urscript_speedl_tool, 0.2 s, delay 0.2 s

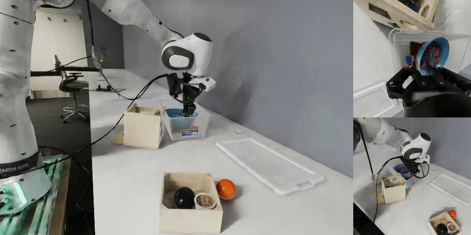R 52 259 825, -10 93 36, -17 -38 91, 36. Camera 366, 1 32 95, 100 -3 0

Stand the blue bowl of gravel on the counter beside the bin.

speedl(in_tool([-0.003, 0.001, 0.009, -0.01, 0.00, 0.01]), a=5)
rq_move(150)
